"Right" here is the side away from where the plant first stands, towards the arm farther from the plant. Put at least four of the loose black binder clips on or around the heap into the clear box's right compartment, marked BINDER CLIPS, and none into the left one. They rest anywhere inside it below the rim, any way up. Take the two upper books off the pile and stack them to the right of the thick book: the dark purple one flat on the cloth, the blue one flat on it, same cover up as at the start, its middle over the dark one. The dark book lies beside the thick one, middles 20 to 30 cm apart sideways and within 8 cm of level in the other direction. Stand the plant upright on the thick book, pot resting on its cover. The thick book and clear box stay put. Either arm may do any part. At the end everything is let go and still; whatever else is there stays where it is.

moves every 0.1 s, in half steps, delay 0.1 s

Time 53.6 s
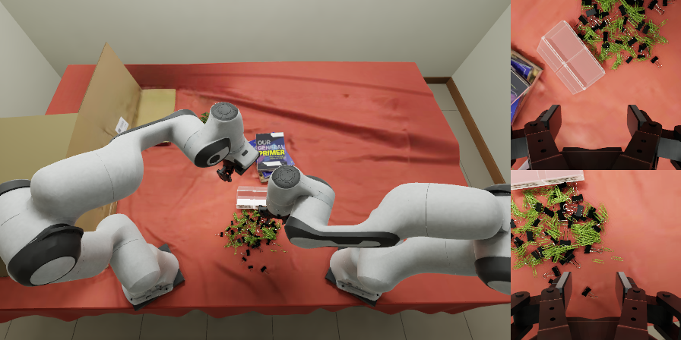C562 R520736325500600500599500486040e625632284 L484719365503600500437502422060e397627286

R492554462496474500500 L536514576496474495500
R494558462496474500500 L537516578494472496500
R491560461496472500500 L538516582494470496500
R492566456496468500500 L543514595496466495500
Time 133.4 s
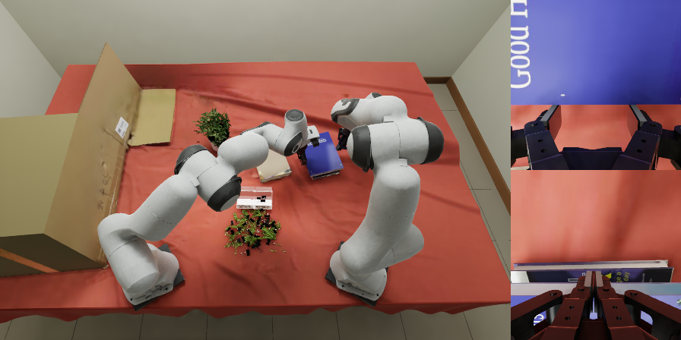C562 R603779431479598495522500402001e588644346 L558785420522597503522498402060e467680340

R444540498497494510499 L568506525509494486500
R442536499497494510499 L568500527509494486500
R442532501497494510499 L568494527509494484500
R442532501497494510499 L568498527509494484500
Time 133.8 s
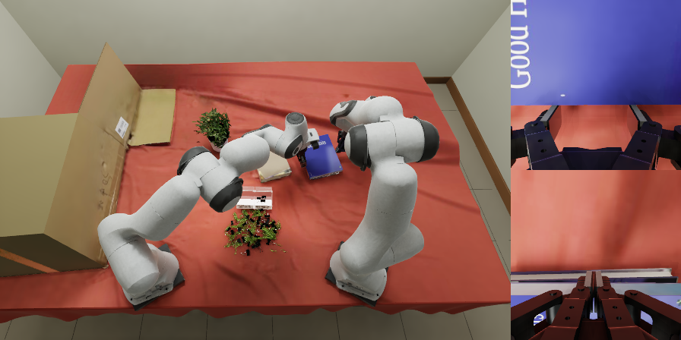C562 R603783431480598495522500402001e587646348 L558789420522598502521497402060e468683341

R440532500498494511499 L568504527509494484500
R438530500496494512499 L566508526509492484500
R438524500496494512499 L566508526509492484500
R438518500496494512499 L566508526509492484500
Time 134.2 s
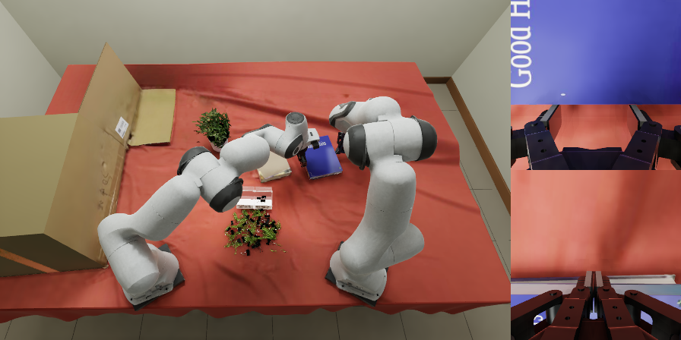C562 R604786431480598496522500402001e587647350 L559789420522598502521498402060e468683341

R436514501496494512499 L566508526509492486500
R436512501496494512499 L566510526509492486500
R436512501496494512499 L566510526509492486500
R436512501496494512499 L566510526509492486500
R436512501496494512499 L566510526509492486500
R436512501496494512499 L566510526509492486500
R455510505496494512499 L549508522509492486500
R472508511496494512499 L534506517509492486500
R491506514496494512499 L518504514509492486500
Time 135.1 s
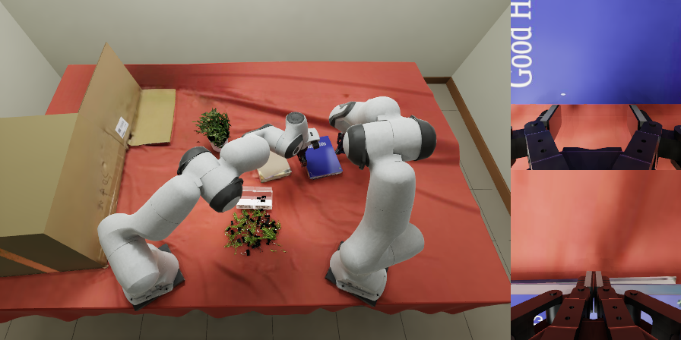C562 R604786431480598496522500402001e587647350 L559789420522598502521498402060e468683341

R509504518495494510499 L502504510509492486500
R516502519497494510499 L491500504508494486500
R522502524498496507499 L480498499505496490500
R525484525500496504499 L475464490501496491500
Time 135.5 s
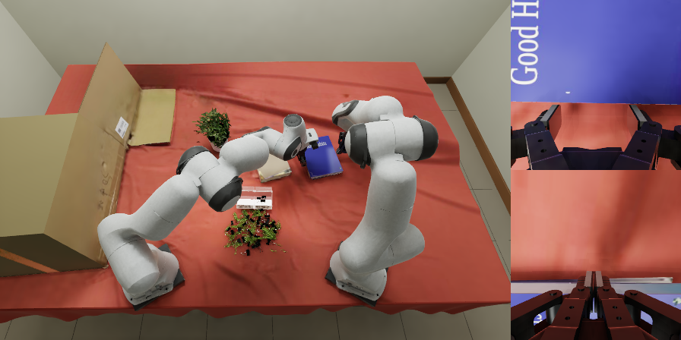C562 R605786431477597494522500403001e589648350 L558789421525597507523501403060e468681340

R524466523 L472432487500498494500
R525446520 L453400478500502494525
R527428515 L434380468500504494525
R526428511 L411404459499508496521
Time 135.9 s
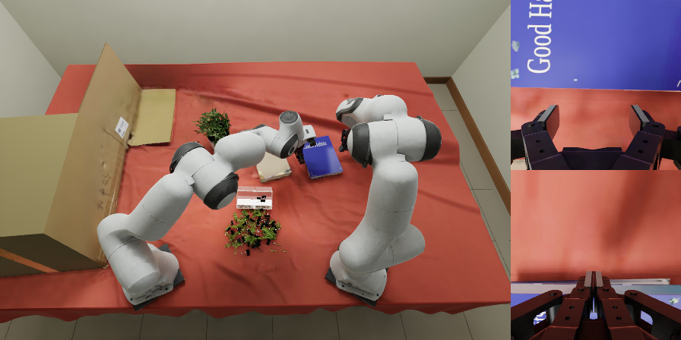C562 R608782433476597494523500403001e590647350 L555780421527596508523501403068e464672339

R523434508 L396436454497512497513
R520442507 L392466450497516497505
R515460505 L417488457497512497500
R511478506 L420494460500512496500
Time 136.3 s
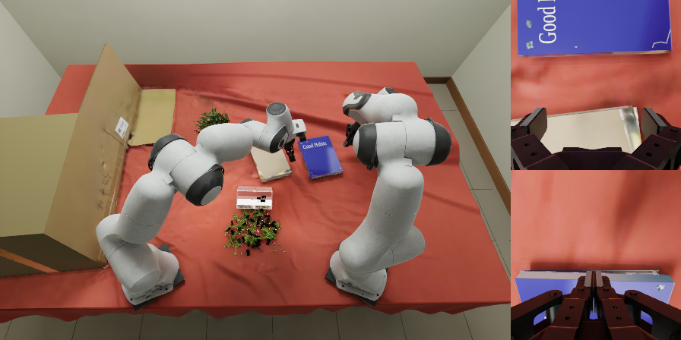C562 R611772433475597495524501403001e592643345 L541769417527596505517500401085e455658335

R508490505 L423494463502514495500
R508496505 L416492462502516495500
R508498505 L431490471502512495500
R508498505 L429486472505504490500
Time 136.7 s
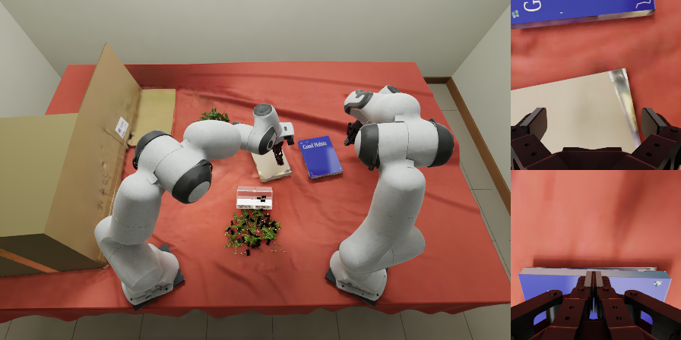C562 R611770433475597495524501403001e592642344 L529768413527596501510499400085e448650333

R507498508 L426484471507498484500
R505498509 L419484467507496480500
R503502507 L409484465508490477500
R502506506 L403482467511484472500
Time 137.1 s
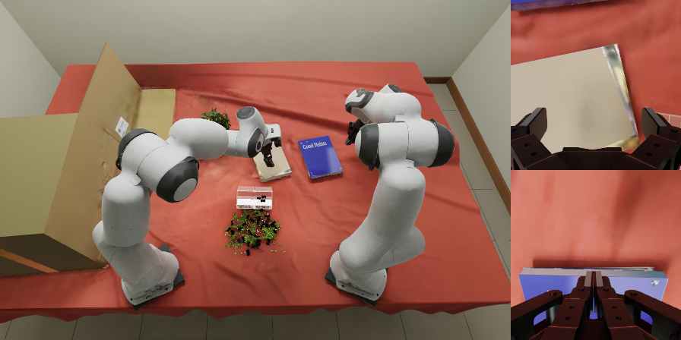C562 R612769434475597494524500403001e593642344 L519767409534594502510499400085e441644330

R501508504 L406482468511482472500
R501508502 L404482469511480474500
R500504500 L402480469511478474500
L408480473512480476500
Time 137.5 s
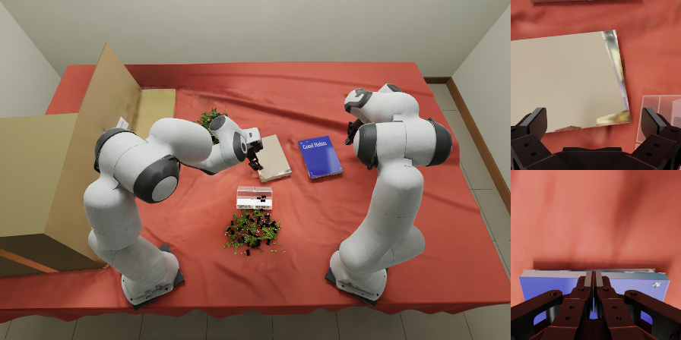C562 R612770434476597493524499403001e592643345 L506765405548587509519499402085e432638326

L408482478512478476500
L405484483514478475500
L413486485512480476500
L411490487510484477500
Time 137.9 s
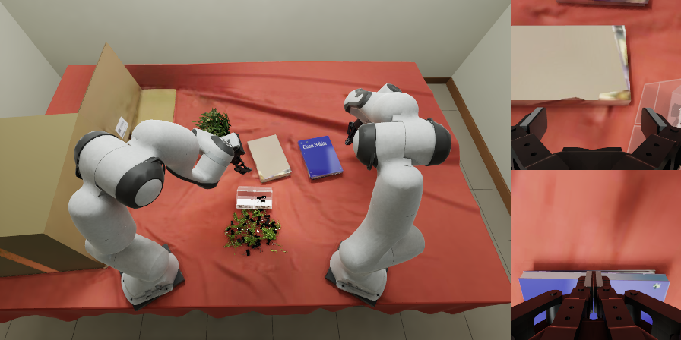C562 R612770434476597493524499403001e592643346 L492764402558579519531500405085e425634321

L413490491510484475500
L411490496511484472500
L406494502511486474500
L404498507512488476500
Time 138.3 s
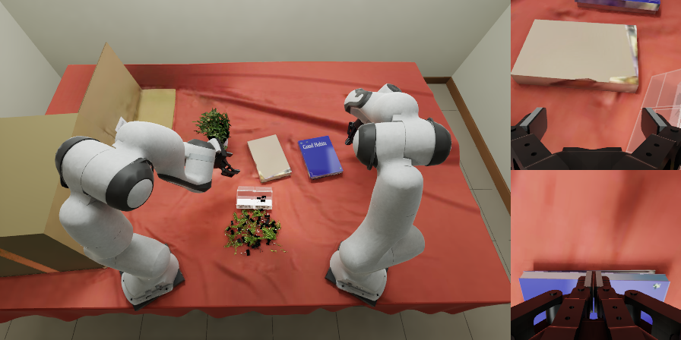C562 R612770434476597493524499403001e592643346 L479764400565570528540500408085e419631318

L403502510513488478500
L428500509510490481500
L429504510511490483500
L429508515512490480500
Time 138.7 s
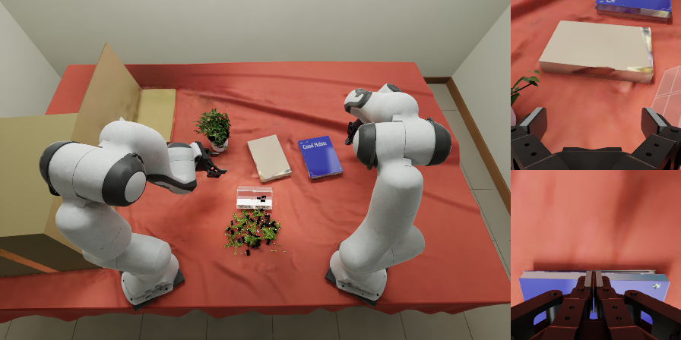C562 R612770434476597493524499403001e592643346 L465764402570562536545500411085e415630317

L417512519514490480500
L430514519509492484500
L427522522509490484500
L428530524508492482500
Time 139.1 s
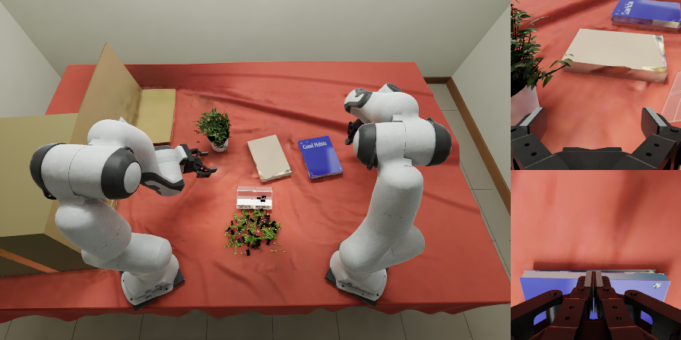C562 R612770434476597494524500403001e592643345 L454764404573552543550502413085e411631319

L420536527509492479500
L433538522507494484500
L440552532504496488500
L449560546504498488500
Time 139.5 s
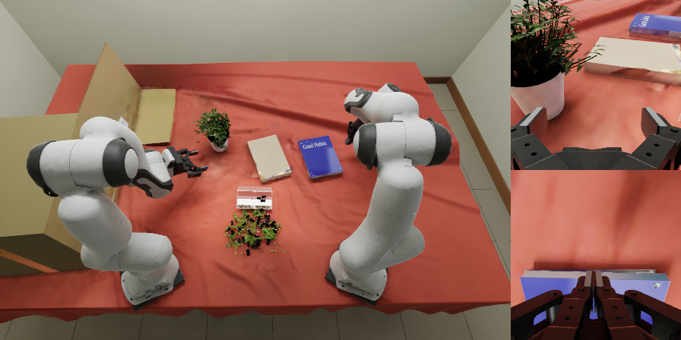C562 R612770434476597494524500403001e592643345 L443766407575543551556502417085e407633325

L453566557504500488500
L465580571502502493500
L478592577499504496500
L491592576497506497500
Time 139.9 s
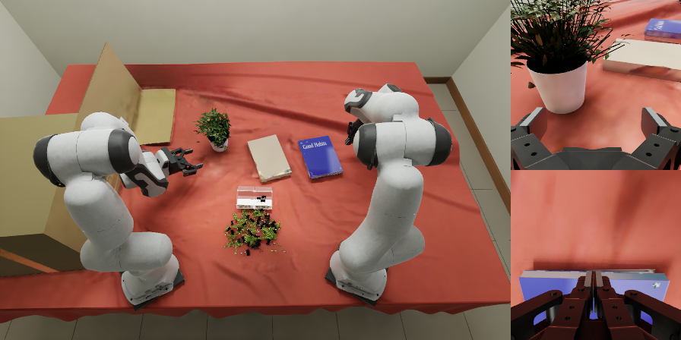C562 R612770434476597493524499403001e592643345 L436771414575538555559502419085e404638335

L503594580497508499500
L510592580497506499500
L516586573497506499500
L525576565497506499500
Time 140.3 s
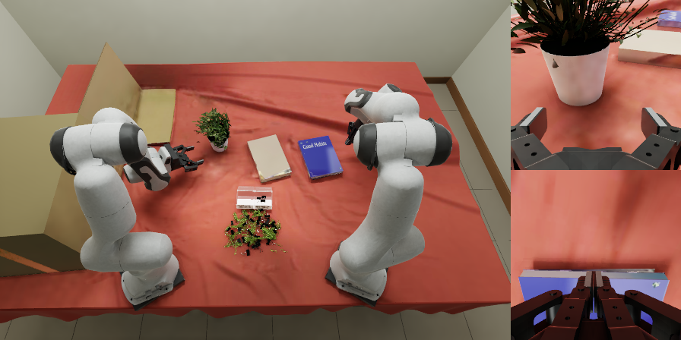C562 R612770434475597493524500403001e592643345 L435780424575538554558501419085e403647346

L531564557
L531554548
L523544538
L521538533
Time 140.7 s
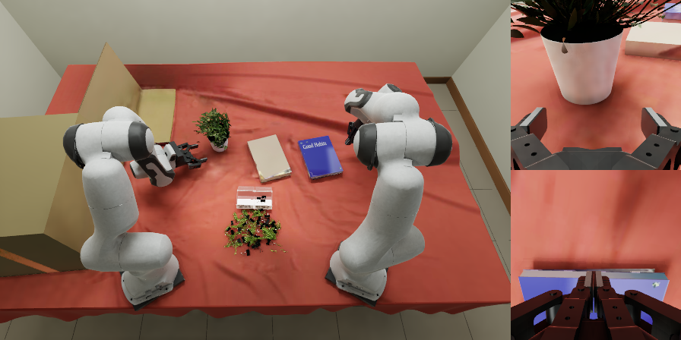C562 R612770434475597493524500403001e592643345 L438786430576538552556502417085e404653353

L518536530
L519534527
L519534527
L519534527
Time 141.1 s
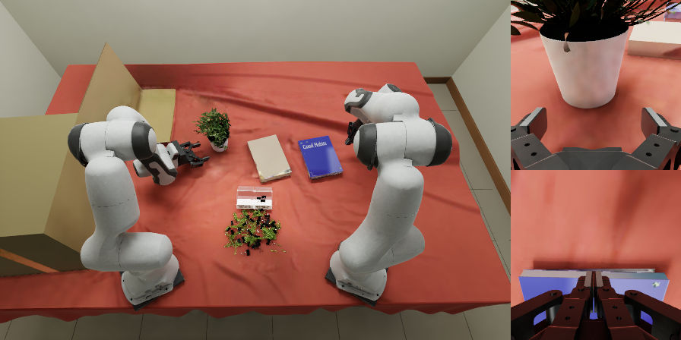C562 R612770434475597493524500403001e592643345 L440788433577537552556502417085e405655355

L519536527495498498500
L518536523494498500500
L514534520494498500500
L510532515494498500500
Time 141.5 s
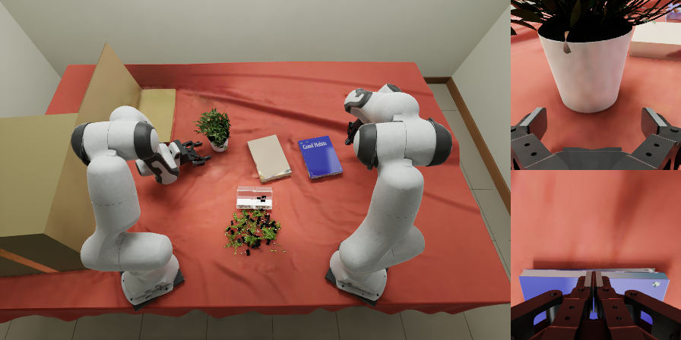C562 R612770434475597494524500403001e592643345 L442789434577536552555502417085e406657356

L506530515494498500500
L505528513494498500500
L505528513494498500500
L504526511494498500500
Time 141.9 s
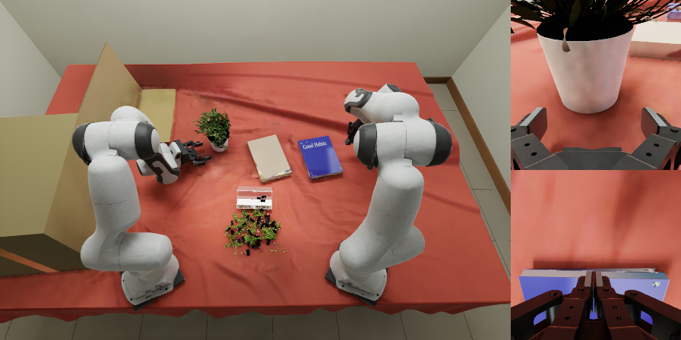C562 R612770434475597494524500403001e592643345 L443789435577536552555502417085e406658357

L504524511494498500500
L504518509
L500510506
L497502503
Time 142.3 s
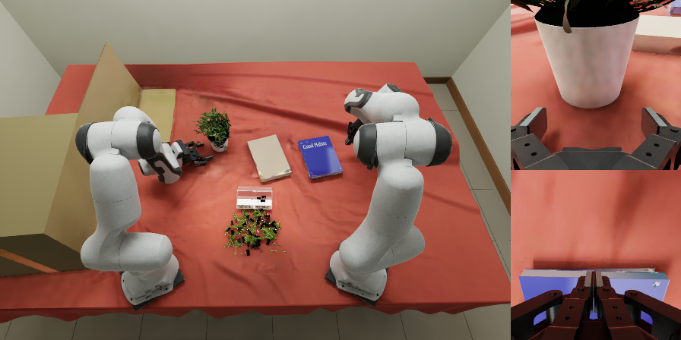C562 R612770434475597494524500403001e592643345 L444793436577538552556501417085e407659358

L496498501
L497494499
L497494497
L497494497
L499494496
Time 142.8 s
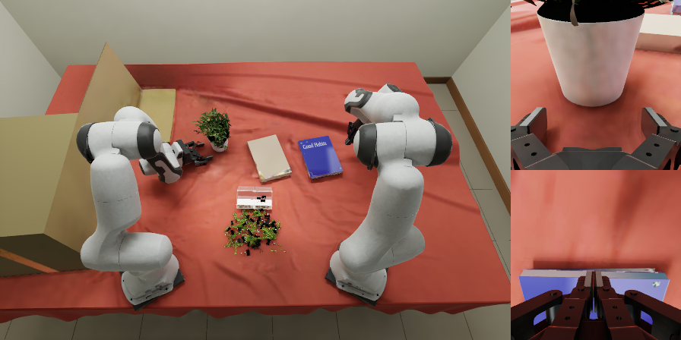C562 R612770434475597494524500403001e592643345 L443793437577538552556500417085e406660359

L500494496
L502494495
L502496495
L500496496
L500496496
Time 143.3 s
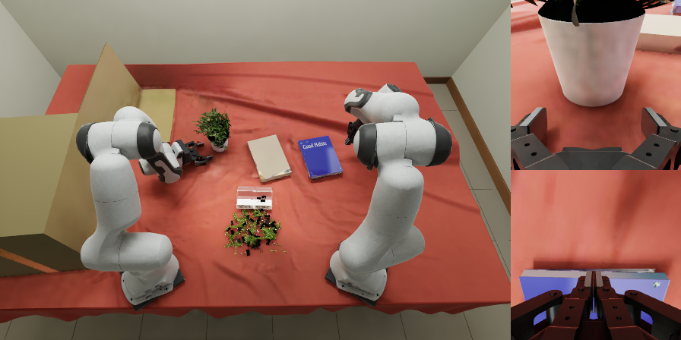C562 R612770434475597494524500403001e592643345 L443793437577538552556500417085e406660359

L499496496
L514498509
L530502523
L540504532
L544508541
L542512542
L539516539
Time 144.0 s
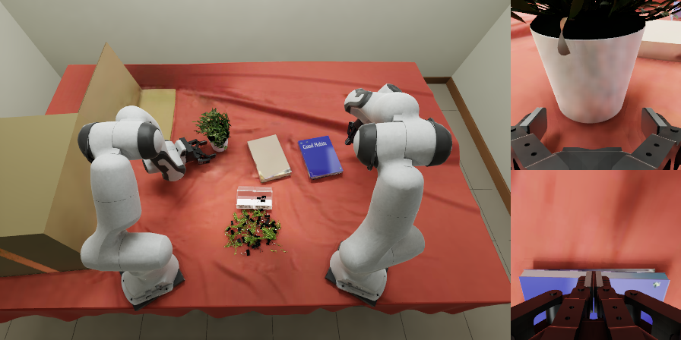C562 R612770434475597494524500403001e592643345 L448791440577537552556500417085e408660359

L535522536
L533524534
L532526533
L529526530
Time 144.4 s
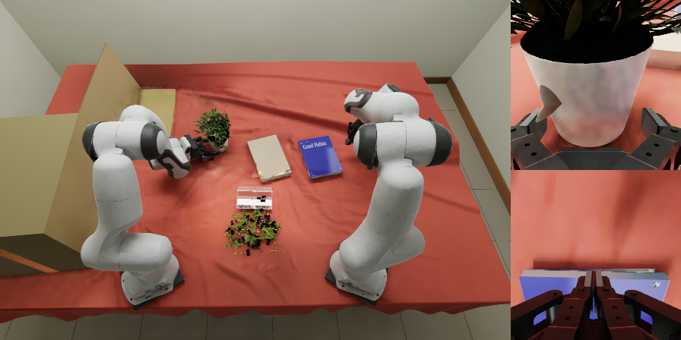C562 R612770434475597494524500403001e592643345 L453791443577537552556501417085e410661359

L526524528
L519524522
L519524522
L519524522
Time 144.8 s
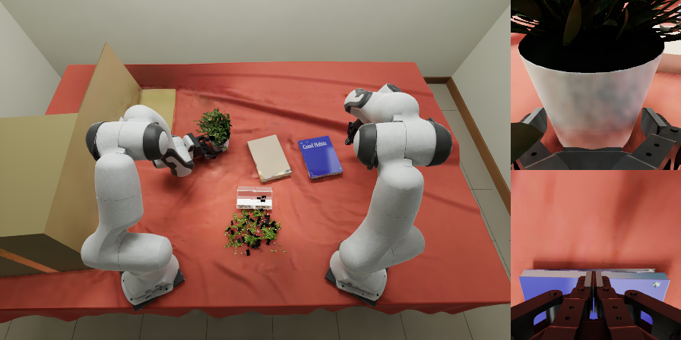C562 R612770434475597494524500403001e592643345 L456791445577537552556501417085e411662360

L522522524
L522522524
L519522521
L514522518
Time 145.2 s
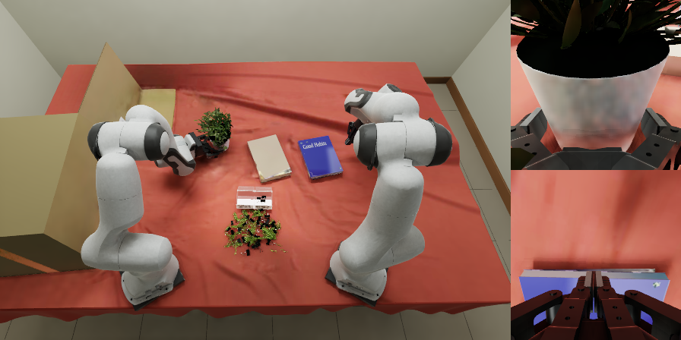C562 R612770434475597494524500403001e592643345 L457791446577537552556501417085e412663360

L510522515
L508522514
L507522512
L504516509
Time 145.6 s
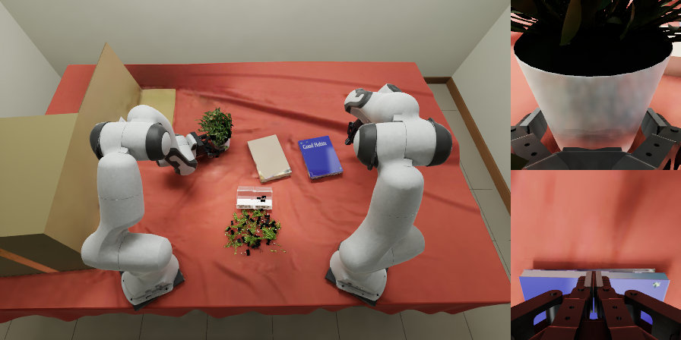C562 R612770434475597494524500403001e592643345 L459792447577537552556500417085e413664361

L500510504
L497502503
L494496500
L496494500
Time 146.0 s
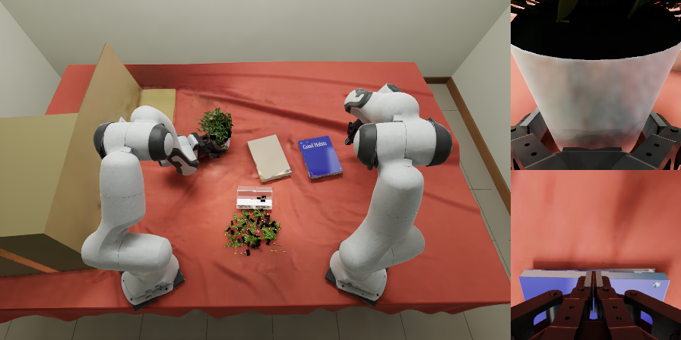C562 R612770434475597494524500403001e592643345 L459794448577538552556500417085e413666362

L497494497
L499494496
L499494496
L501494497
L501494497
L501494497
L501494497
L500494496
L500494496
L499496496
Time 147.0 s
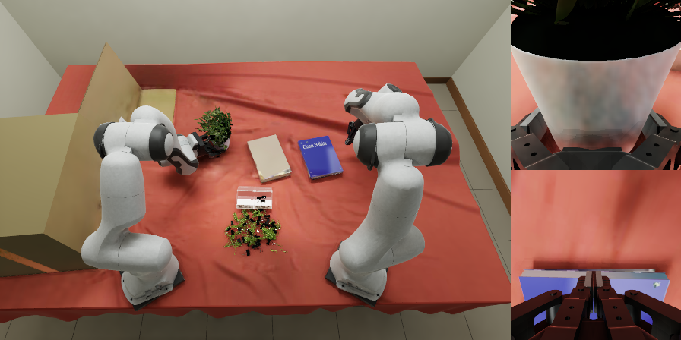C562 R612770434475597494524500403001e592643345 L459794449577538552556500417085e414666362

L499496496
L500498494
L500498494
L500500496
hold
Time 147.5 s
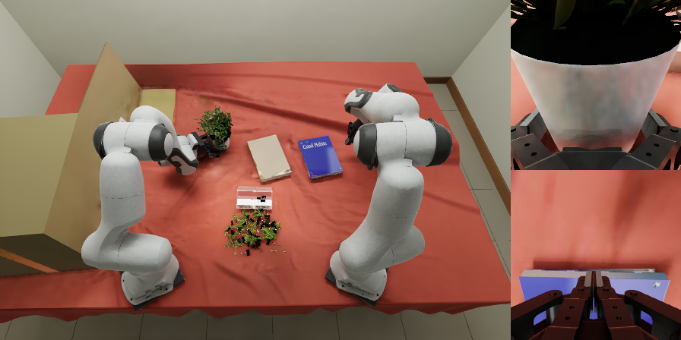C562 R612770434475597494524500403001e592643345 L459794448576538552556500417085e414665362

hold
hold
hold
L500500500500500500460
L500500500500500500460
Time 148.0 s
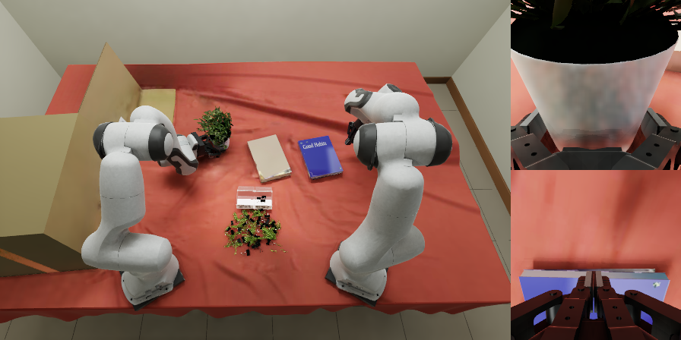C562 R612770434475597494524500403001e592643345 L459794448576538552556500417083e414665362

L500500500500500500460
L500500500500500500460
L500500500500500500460
hold
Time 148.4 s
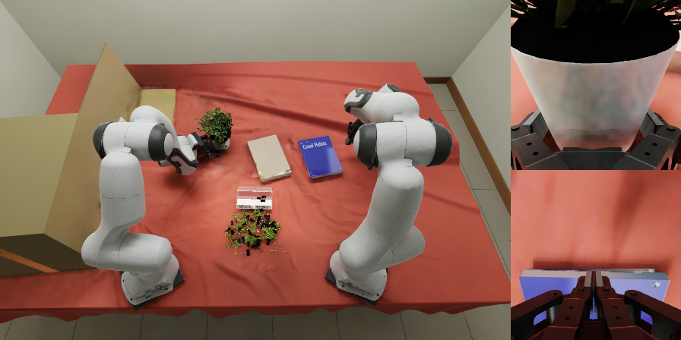C562 R612770434475597494524500403001e592643345 L459794448576538552556500417081e414665361

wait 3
L502472499500504500490
L502442499500508500490
L521416492500514500490
L538398483500520500490
L562416472500522500490
L580444463498522501490
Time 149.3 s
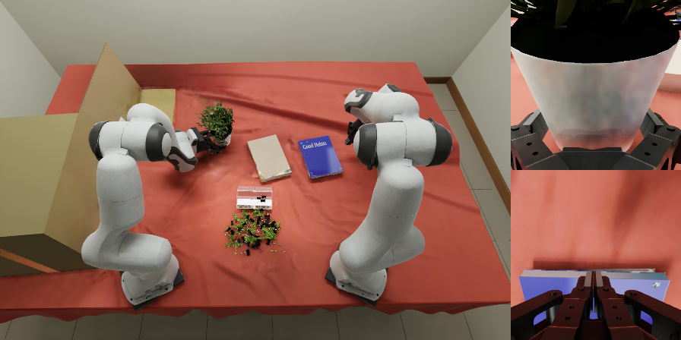C562 R612770434475597494524500403001e592643345 L462784448579537548552500415081e414660358

L577472461499518503490
L583492459497518503490
L584500461497516503490
L575502467498514505490
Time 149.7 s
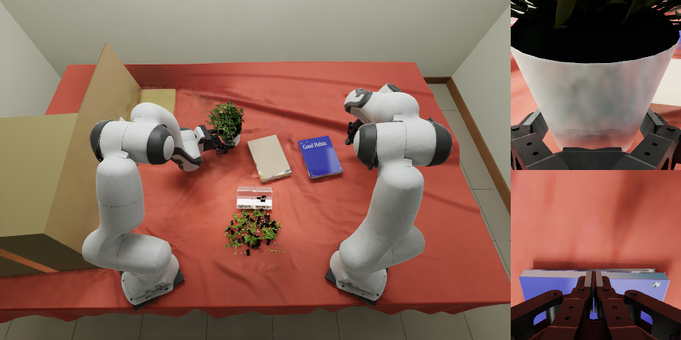C562 R612770434475597494524500403001e592643345 L474778443584536541544500410081e418656354

L576500470500514504490
L580500473500514504490
L575500477500512504490
L578500480500512506490
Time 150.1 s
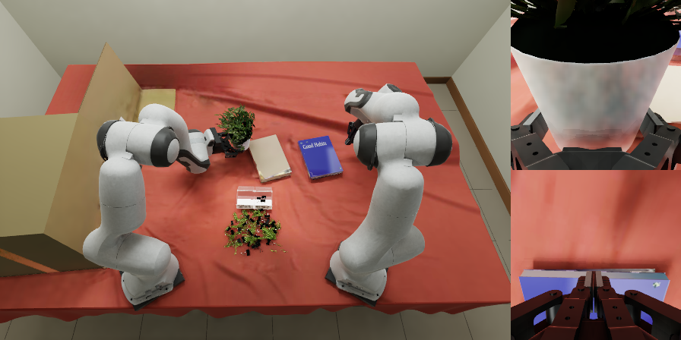C562 R612770434475597494524500403001e592643345 L487778437587536535538499407081e422656354

L583500483502512506490
L579500489501512504490
L584500489501512504490
L586504490501512504490
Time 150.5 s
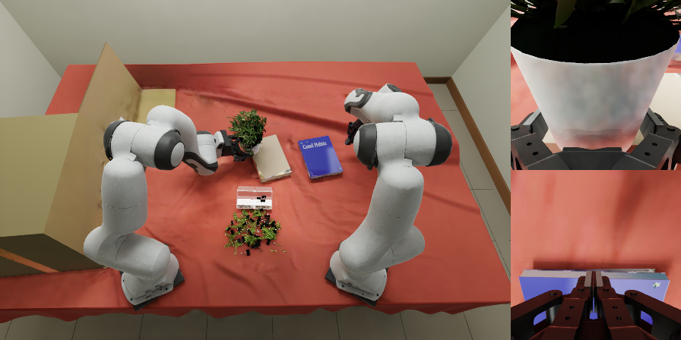C562 R612770434475597494524500403001e592643345 L498778431589536528531499405081e426656352

L581506492500510504490
L581510494500510504490
L578514496500510504490
L571516500501508504490
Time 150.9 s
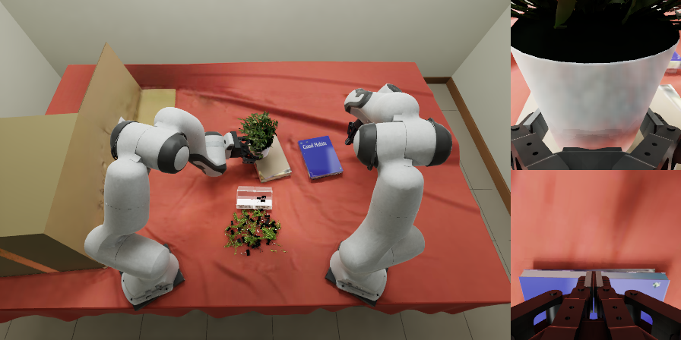C562 R612770434475597494524500403001e592643345 L510777427590536523525499403081e430656351

L560518505501506504490
L541528512
L528534517
L519538521
